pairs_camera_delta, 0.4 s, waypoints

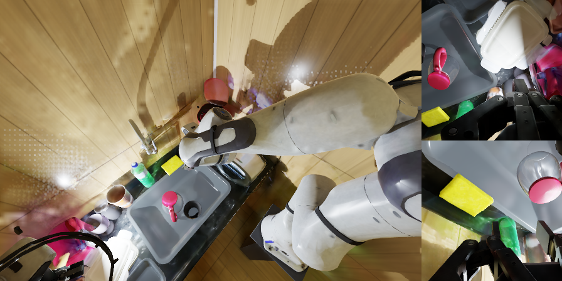R -121 104 714, -46 55 70, 2 79 -61, 47. L -350 334 395, -7 44 90, -94 28 -21, 0. Camera 921, 0 -61 -79

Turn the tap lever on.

R: position x=-74 y=-96 z=-52 rotation rx=-0.3 ry=-10.9 rz=+10.1 grip=-1 | L: position x=+0 y=+0 z=+0 grip=+1
